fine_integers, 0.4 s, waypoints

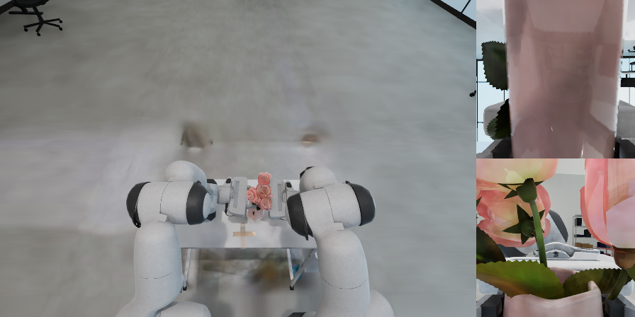R 499 -59 185, 8 100 0, 100 -8 1, 65. L 502 -28 180, -9 -100 1, 100 -9 0, 66. Camera -62 66 1134, 64 -2 -77, 0 -100 2
49865,-5946,18504,-12602,-11788,-12731,6519,50161,-2786,17953,12674,11651,-12790,6597

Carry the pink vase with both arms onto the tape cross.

42642,-1231,21654,-12655,-11717,-12693,5457,43000,1821,21472,12631,11716,-12736,5723
